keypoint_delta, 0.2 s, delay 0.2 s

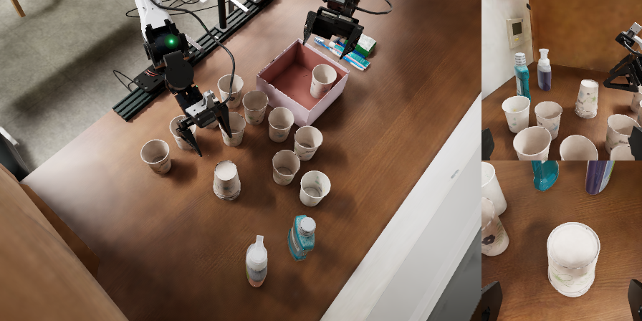R -62 722 418, 47 61 -64, -81 0 -59, 81. L 198 627 626, -44 3 -90, -90 -4 44, 91. Camera 871, 0 89 46, 100 0 0

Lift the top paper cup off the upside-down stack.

R494498498498496493505495499 L497495490494498505501494498
